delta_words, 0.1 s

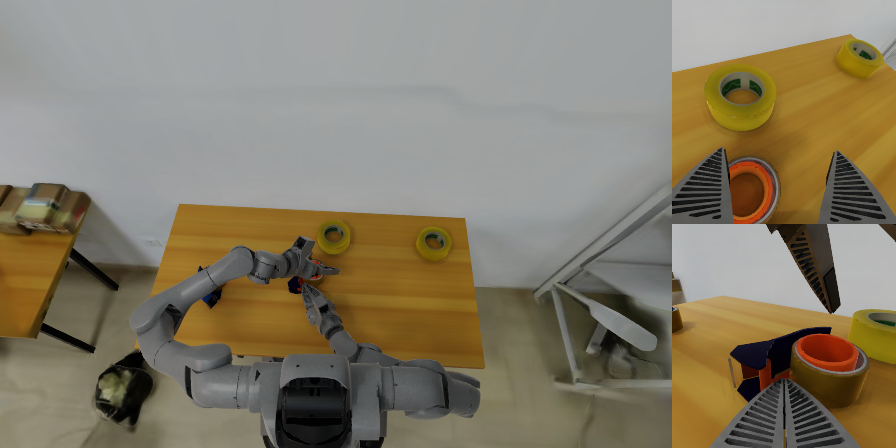R -100 1359 548, -45 38 81, 87 0 49, 0. L -30 1271 605, 50 77 40, 77 -19 -60, 118. Camera 1378, 1 86 52, 100 -1 0

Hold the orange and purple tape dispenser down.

R down 2 near 1 tipaway 0 L right 5 down 2 away 2 tipnear 1 ccw 2 tipright 1 open 2
